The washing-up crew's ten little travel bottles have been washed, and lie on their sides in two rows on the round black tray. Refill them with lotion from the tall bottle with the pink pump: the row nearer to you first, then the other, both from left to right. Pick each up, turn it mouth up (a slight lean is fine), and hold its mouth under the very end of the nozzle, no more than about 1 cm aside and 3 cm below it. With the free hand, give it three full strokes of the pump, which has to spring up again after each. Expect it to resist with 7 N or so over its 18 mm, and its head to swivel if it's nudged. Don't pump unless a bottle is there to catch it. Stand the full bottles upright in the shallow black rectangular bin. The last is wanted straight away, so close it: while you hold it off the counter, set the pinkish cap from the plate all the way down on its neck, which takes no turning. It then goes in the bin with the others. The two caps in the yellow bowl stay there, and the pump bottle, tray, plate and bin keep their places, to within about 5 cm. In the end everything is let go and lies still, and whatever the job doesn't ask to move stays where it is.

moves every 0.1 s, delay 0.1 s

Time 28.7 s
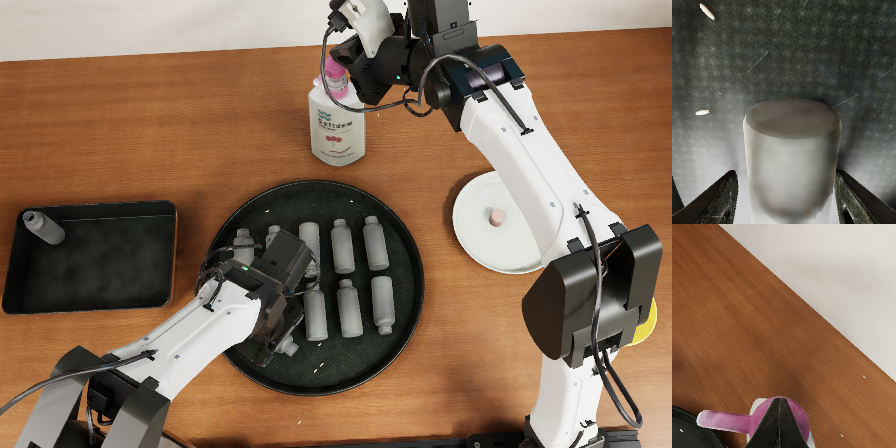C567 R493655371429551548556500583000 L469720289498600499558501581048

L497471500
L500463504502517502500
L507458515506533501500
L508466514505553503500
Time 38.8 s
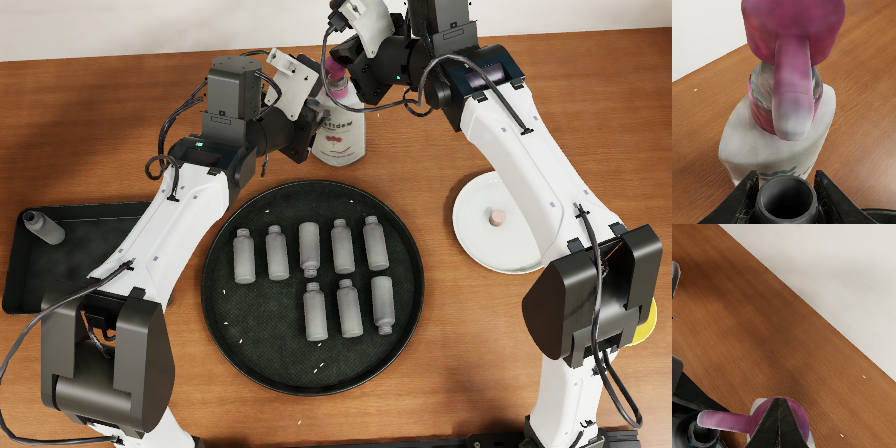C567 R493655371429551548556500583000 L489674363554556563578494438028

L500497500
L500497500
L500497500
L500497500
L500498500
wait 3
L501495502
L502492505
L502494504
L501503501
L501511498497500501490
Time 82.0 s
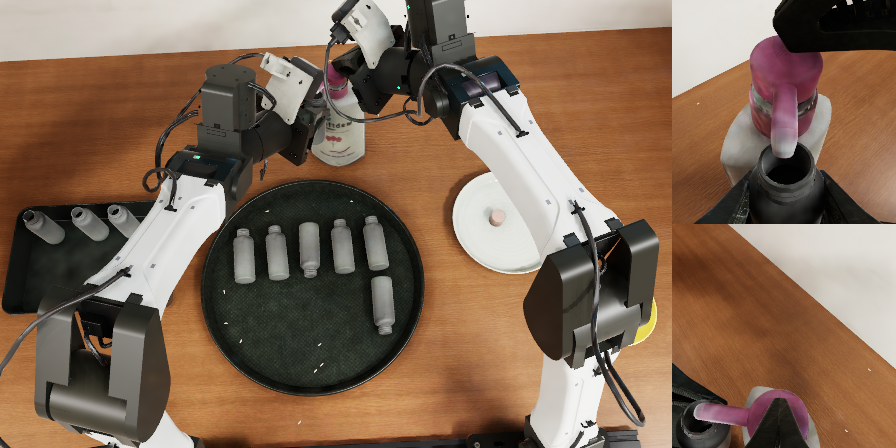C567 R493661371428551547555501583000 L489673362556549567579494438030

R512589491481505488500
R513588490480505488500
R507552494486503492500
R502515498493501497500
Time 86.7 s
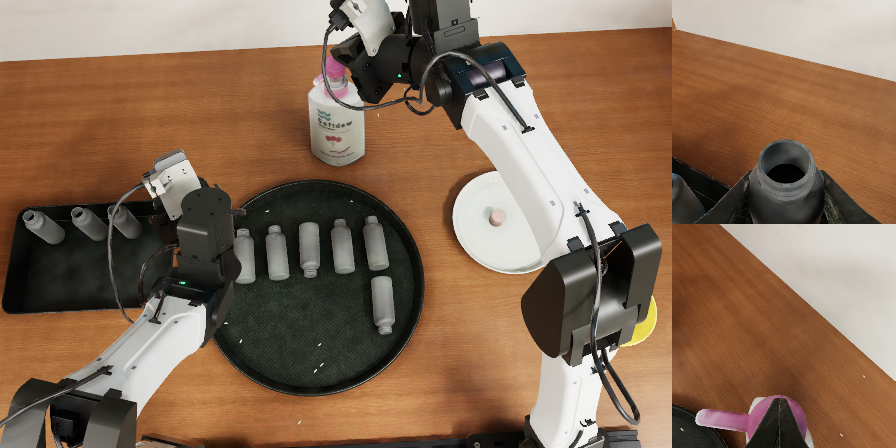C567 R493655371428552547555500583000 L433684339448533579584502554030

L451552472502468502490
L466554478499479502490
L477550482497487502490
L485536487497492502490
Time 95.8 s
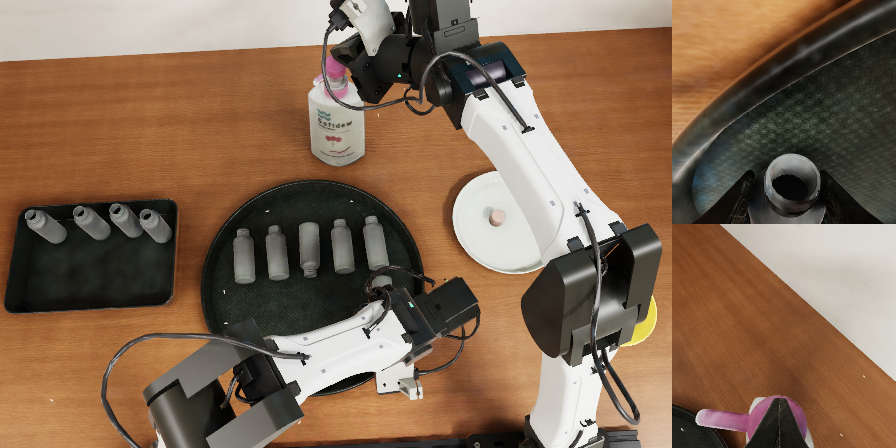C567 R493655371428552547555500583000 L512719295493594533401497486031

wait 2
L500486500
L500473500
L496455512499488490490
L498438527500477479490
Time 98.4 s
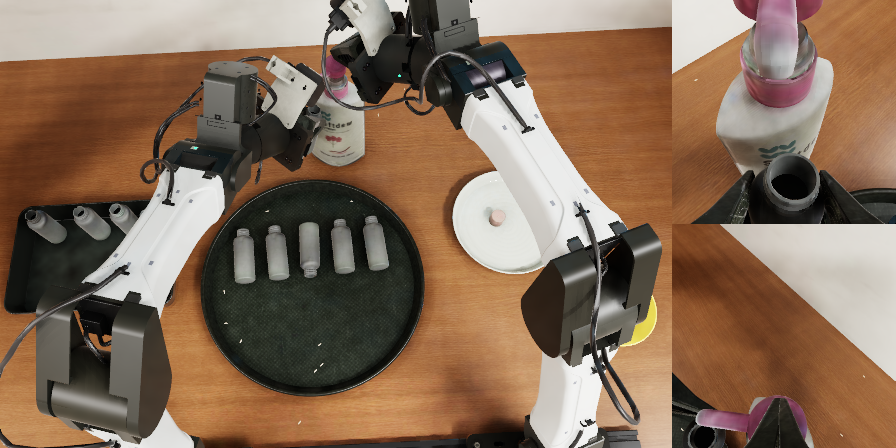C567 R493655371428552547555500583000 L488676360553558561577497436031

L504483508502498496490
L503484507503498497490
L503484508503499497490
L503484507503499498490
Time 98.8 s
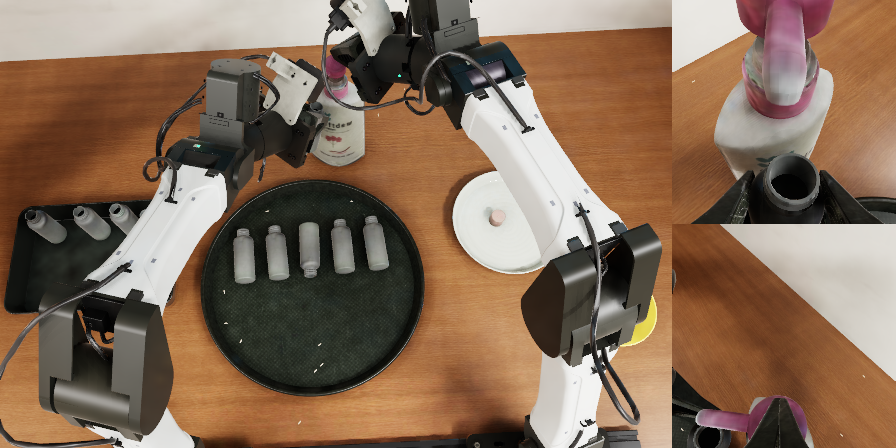C567 R493655371428552547555500583000 L488675361554557562578494438031

L502487506503499498490
L502492503
L501497501
L500498501
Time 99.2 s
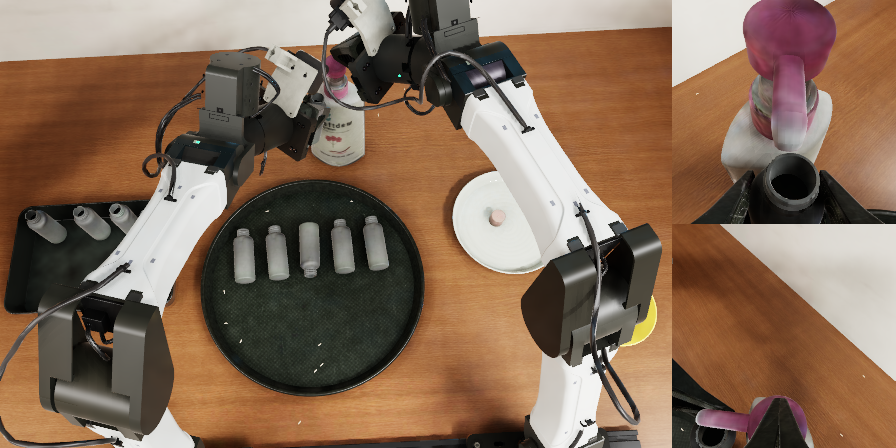C567 R493655371428552547555500583000 L489672362554555563578494438031

L500498501
L500498501
hold
hold
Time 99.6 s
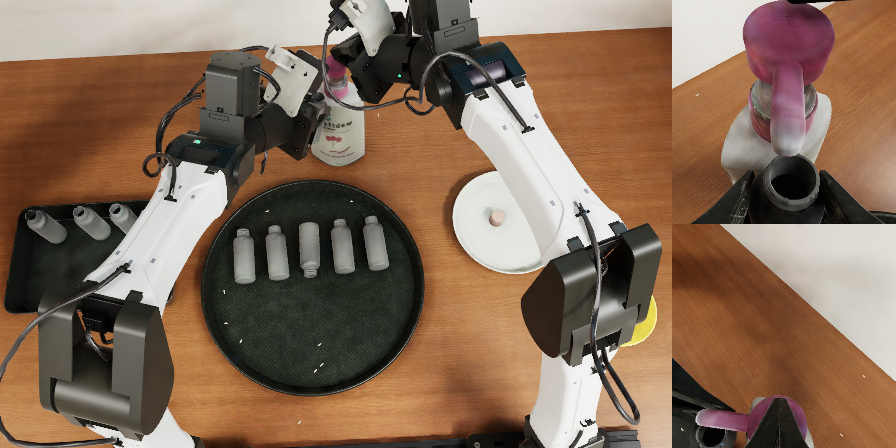C567 R493655371428552547555500583000 L489672363554555564578494438031

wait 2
R502527500496501498500
R505554499491502495500
R508576496487503492500
R512592492482504489500
R513596491480505489500
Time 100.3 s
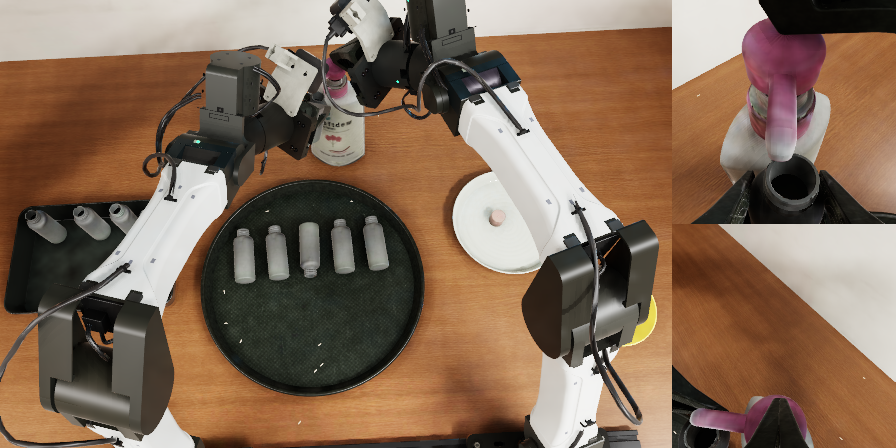C567 R492659371428551548555500583000 L489672363554555564578495438031

R513592491481505489500
R514589491480505489500
R514588490479505488500
R508552495486503492500
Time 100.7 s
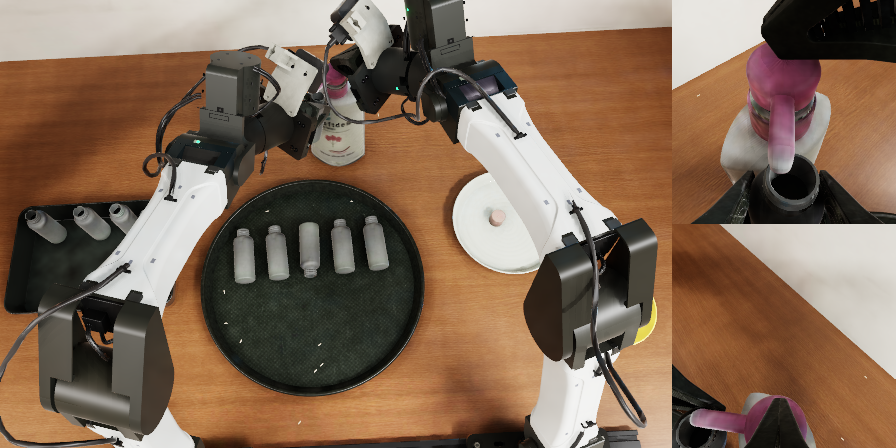C567 R492660372428550548555499583000 L489672363554555564578495438031

R503515498494501497500
R501498499496500498500
R499478500500500500500
R500488501
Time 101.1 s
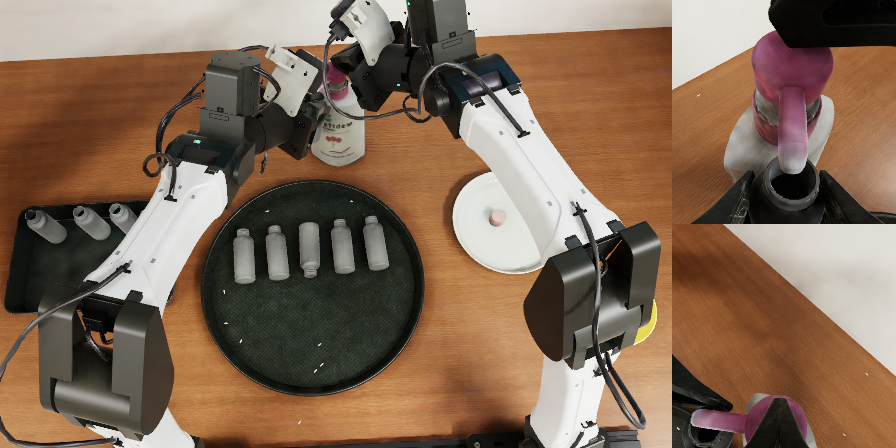C567 R493657371428551548555500583000 L489672363554555564578495438031

R500503501
R502530502495502497500
R504554502490503494500
R508576499486504492500
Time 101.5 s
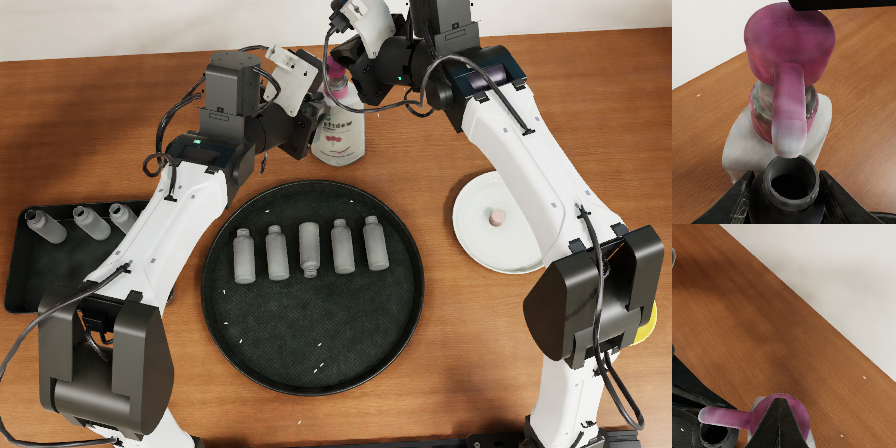C567 R493656371428551547555500583000 L489672363554555564578495438031

R511592496483505490500
R513600492480505488500
R514596491480505488500
R513588492480505488500
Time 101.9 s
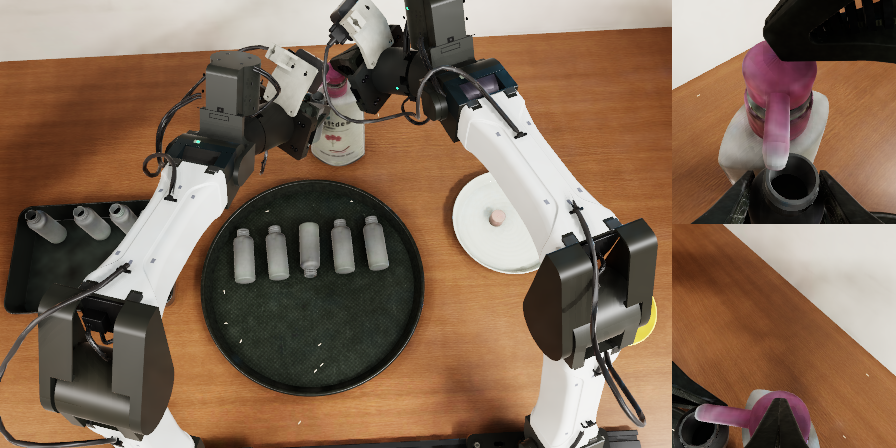C567 R492660371428550548555499583000 L489672363554555564578495438031

R513588492480505488500
R508552496487503492500
R503515499494501497500
R501497499496501498500
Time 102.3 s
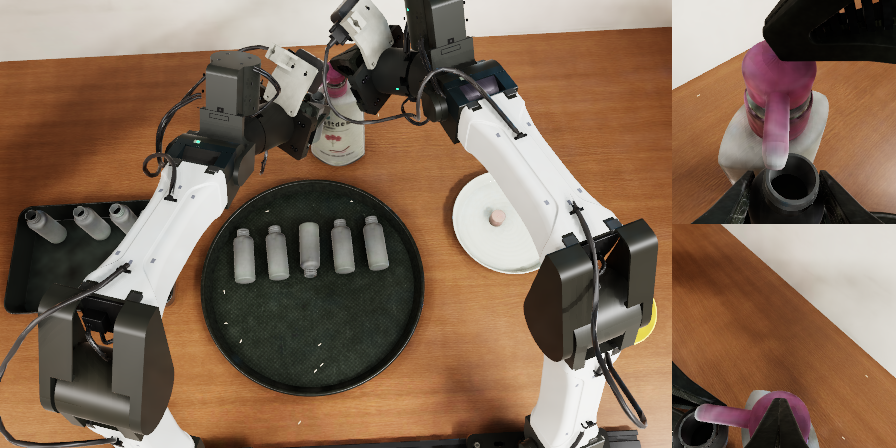C567 R493660371428550548555500583000 L489672363554555564578495438031

R499478501501500500500
R499487502
R500502501
R502529501494502497500
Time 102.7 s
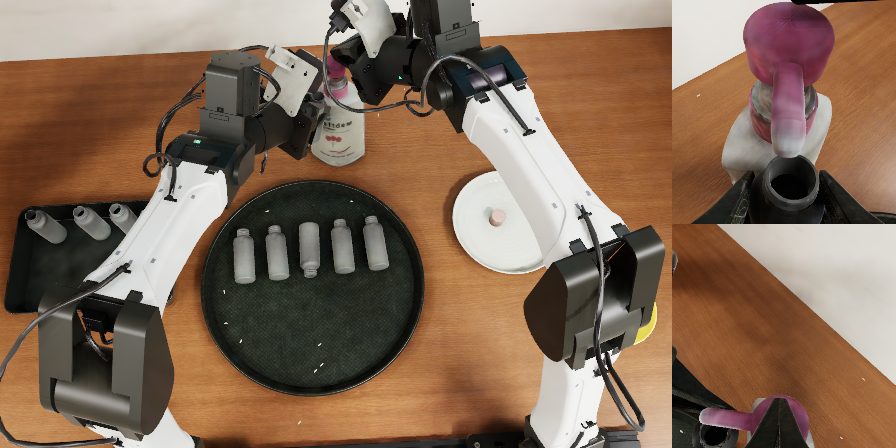C567 R493654371428550548555500584000 L489672363554555564578495438031

R505554502490503494500
R508576499486504492500
R511592497483505490500
R513599492479505488500
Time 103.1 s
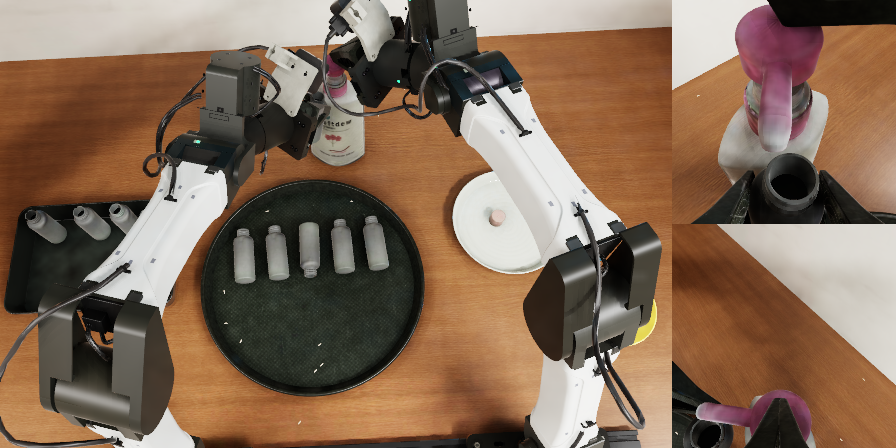C567 R493658371428550548555500584000 L489672363554555564578495438031

R513596492480505488500
R513589493481505488500
R514588492480505488500
R514588491480505488500
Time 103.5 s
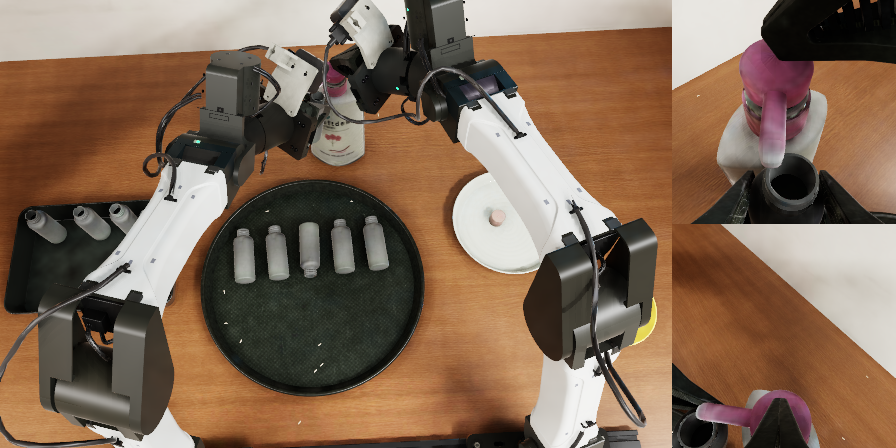C567 R492660371428550548555499584000 L489672363554555564578495438031

R514588491480505488500
R514588492480505488500
R514588492480505488500
R513588492480505488500
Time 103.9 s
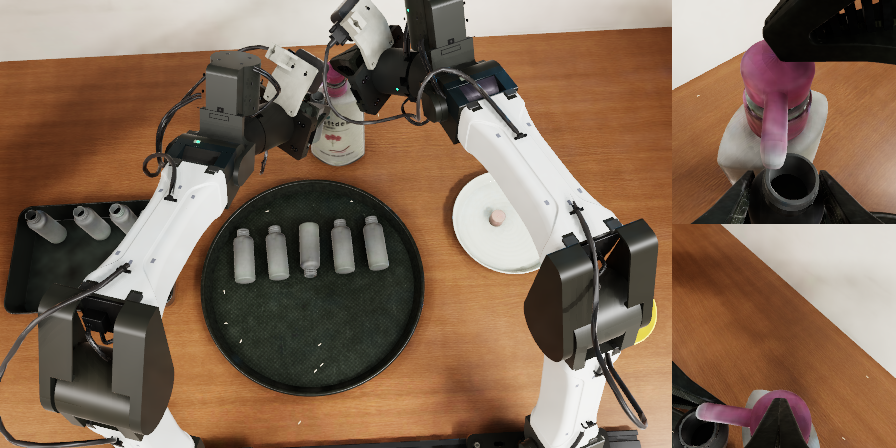C567 R492660371428550548555499584000 L489672363554555564578495438031

R513588492479505488500
R513588492479505488500
R514587492480505488500
R508551496487503492500
R503515499494501497500
R502499499496501498500
R499482501500500500500
R500486502
R500496501
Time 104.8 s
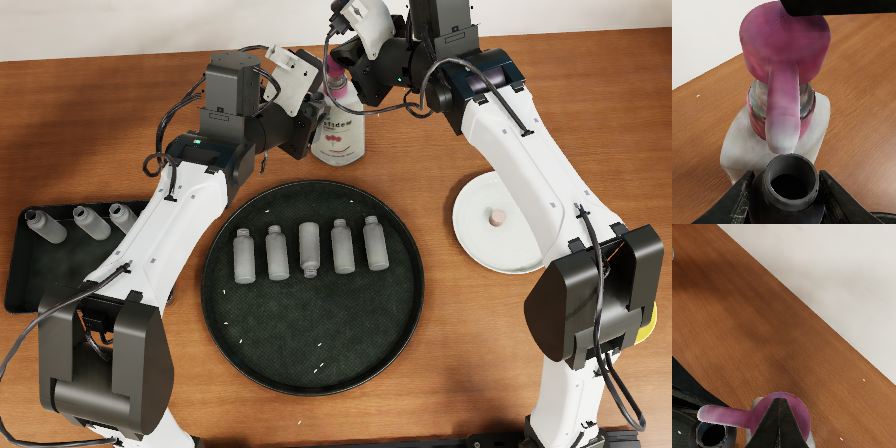C567 R493655371428550548555500584000 L489672363554555564578495438031

R499500503 L491500490
R499500503 L482500480
R500503502 L461503468500494500490
R500504502 L444503461501489499490
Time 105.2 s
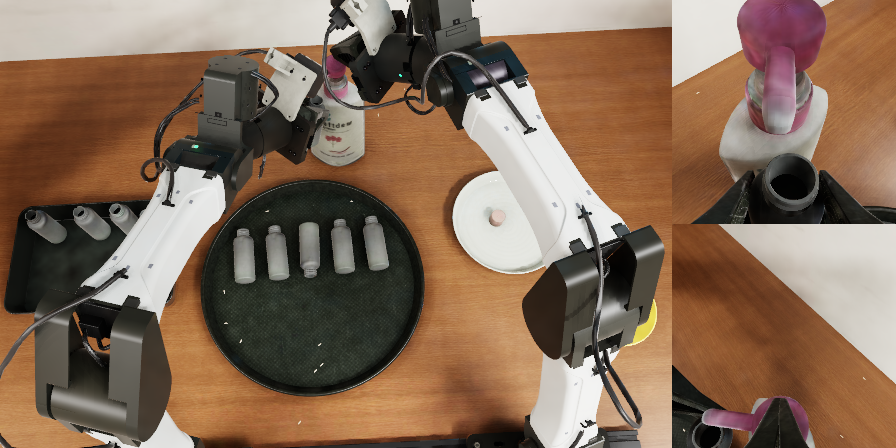C567 R493654370428551547555500584000 L487672360554555564579495438031

R500504502 L429506462502481498490
R500504502 L423511464503476498490
R500504502 L420517465501472498490
R500502501 L419521465500470497490
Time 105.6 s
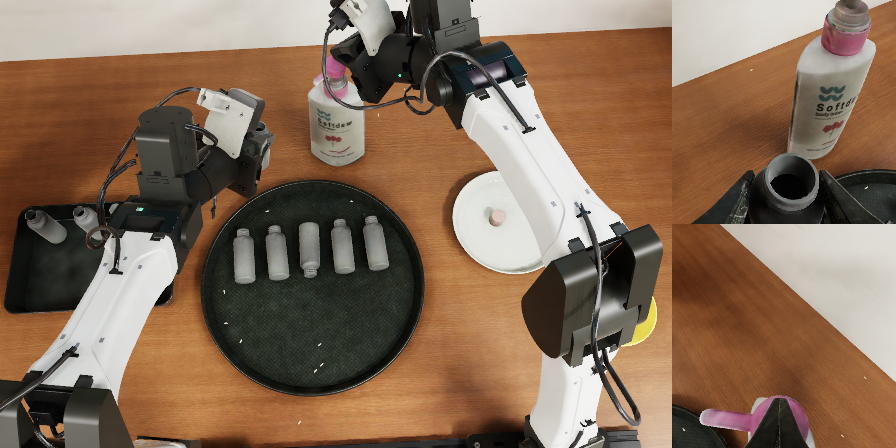C567 R493654371428551547555501584000 L466671349541549577589499454031

L419521466500469497490
L419521466500469496490
L419521465500469496490
L420522464501470496490
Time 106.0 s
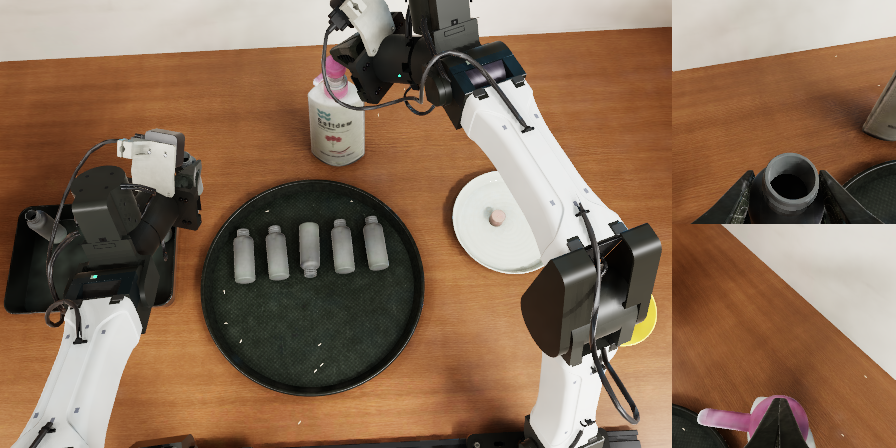C567 R493655371428552547555501584000 L440674339515544589599499484031

L421522463501470496490
L422524463501470495490
L424524462501471495490
L425524462501471494490
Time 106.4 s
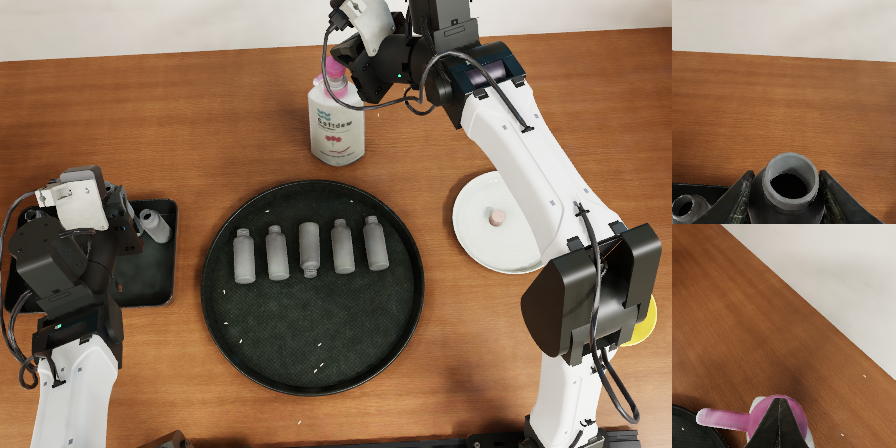C567 R493655371428552547555501583000 L413676330486538591599498516031

L432533465501473494490
L437545470501475493490
L458568479497483491490
L475578486495488491490
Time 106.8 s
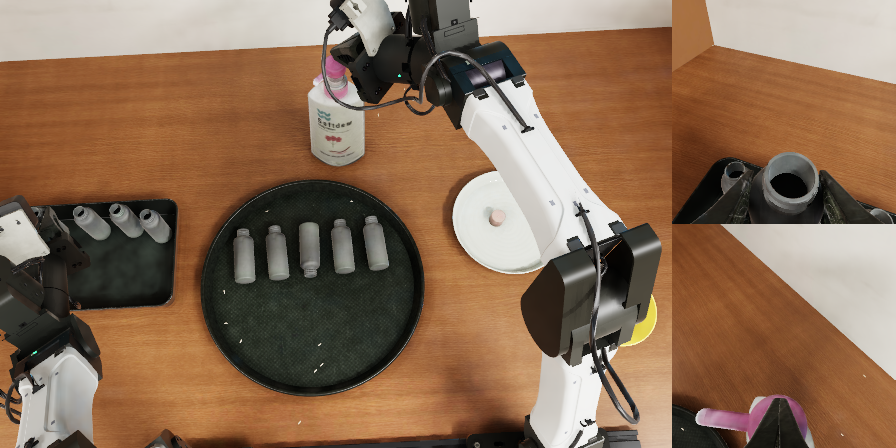C567 R493655371428552547555501583000 L387682321458529586589495545031

L491573492494494492490
L496566493493495492490
L499549494494496493490
L500538495495497494490
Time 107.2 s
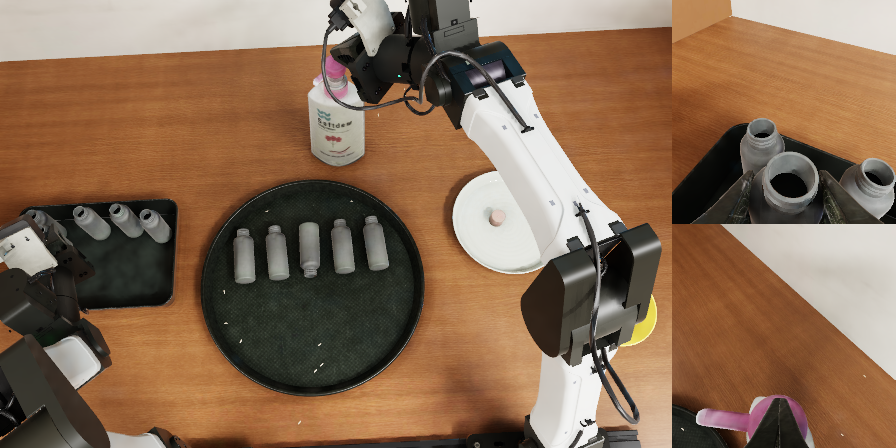C567 R493655371428552547555501583000 L384698323457532584588494547031

L501526494497497495490
L502518493497498495490
L503514493497498496490
L503512493498498496490
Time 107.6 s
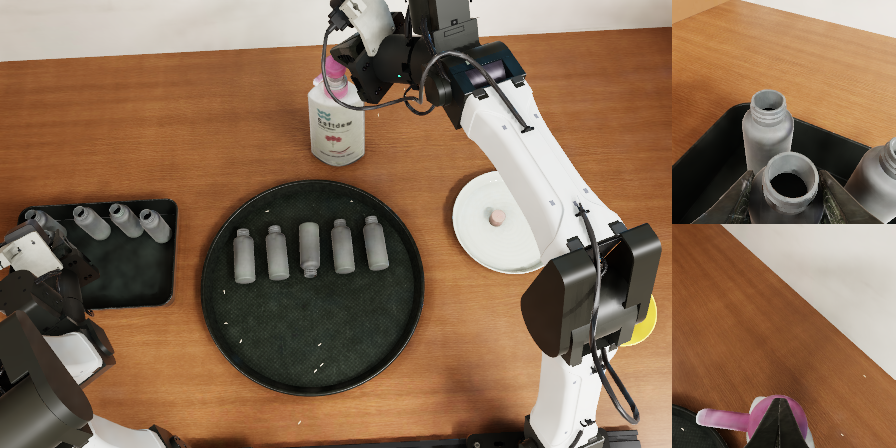C567 R493655371428552547555501583000 L383703323456534583587493549031

L503512493498498496490
L504512493497499496490
L504511493497499496490
L504510494498499497490
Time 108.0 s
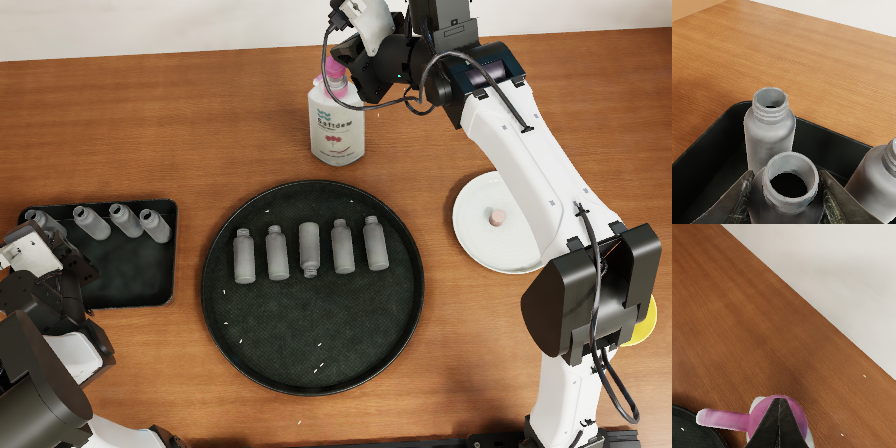C567 R493655371428552547555501583000 L383703323456534583587492549031

L503508495
L501505497
hold
hold
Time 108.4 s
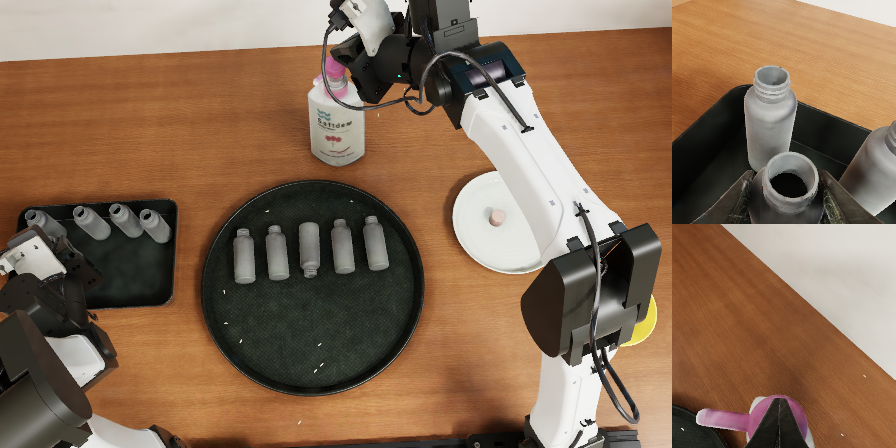C567 R493655371428552547555501583000 L384705322456537582586491550031

L500501499499500500524
L500501499499500500524
L500501500500500500520
hold
hold
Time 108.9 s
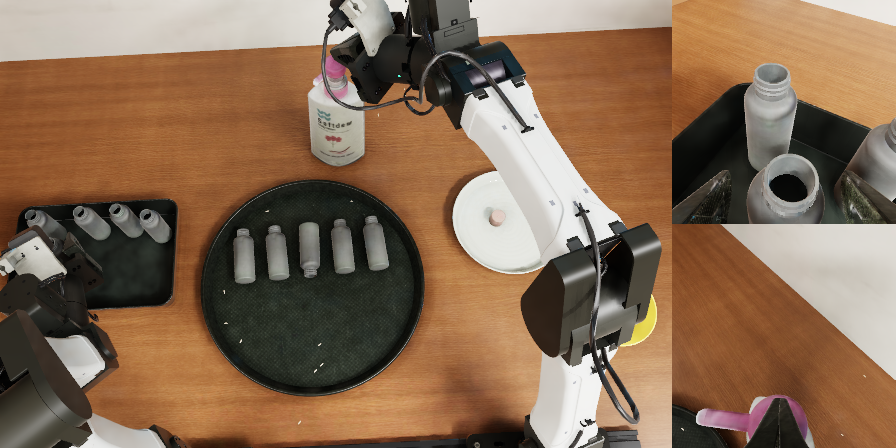C567 R493655371428552547555501583000 L384706321456537582586491550054

hold
L499498500
L499498500
L502489495
L505479490
L515462485498501499500
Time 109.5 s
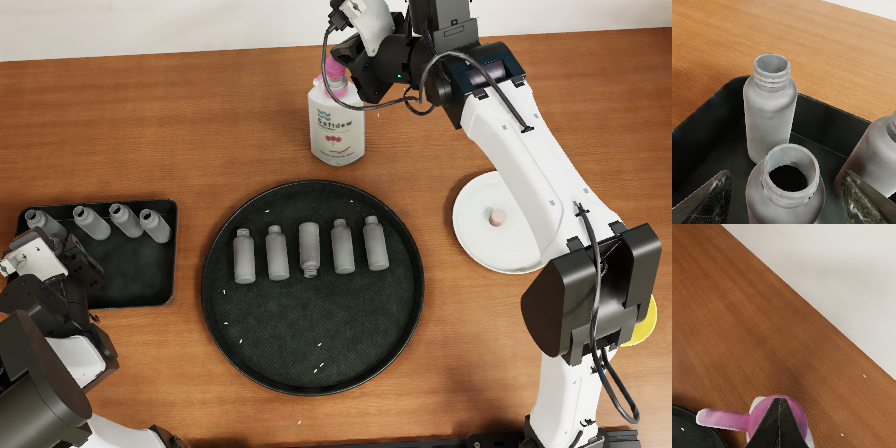C567 R493655371428552547555501583000 L385706320457539581586491550054

L520447483496502500500
L531455492489505497500
L539468505483508495500
L542475516479509495500
